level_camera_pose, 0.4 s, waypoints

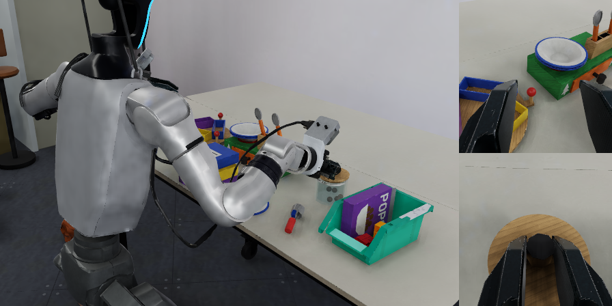R 221 451 957, 67 47 58, 65 0 -76, 16. L -143 357 1225, 97 22 7, 8 -7 -99, 42. Camera 526, 0 40 92, 100 0 0
R555613489567547558565500424016 L464589556597522507508493401042

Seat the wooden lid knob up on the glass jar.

R555614489566547558566500425000
